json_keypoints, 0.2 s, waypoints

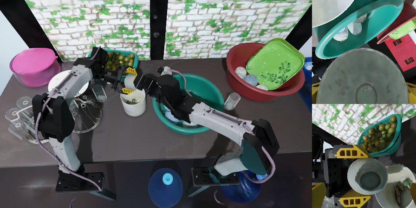R 344 -8 281, 80 53 -29, 18 -67 -72, 93. L 386 58 234, -1 -90 -44, 82 -26 51, 72. Camera -147 -27 854, 55 -3 -84, -4 -100 0
{"right": {"points": [247.7, -71.0, 316.2, 333.4, 30.2, 322.2, 353.8, -45.7, 240.6]}, "left": {"points": [387.1, 165.4, 287.1, 423.2, 45.7, 257.6, 348.1, 69.8, 210.6]}}

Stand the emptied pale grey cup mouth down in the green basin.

{"right": {"points": [255.8, -60.6, 307.3, 342.8, 39.7, 312.1, 361.7, -37.5, 230.6]}, "left": {"points": [393.9, 164.6, 272.1, 408.0, 48.1, 236.0, 362.4, 60.5, 215.2]}}
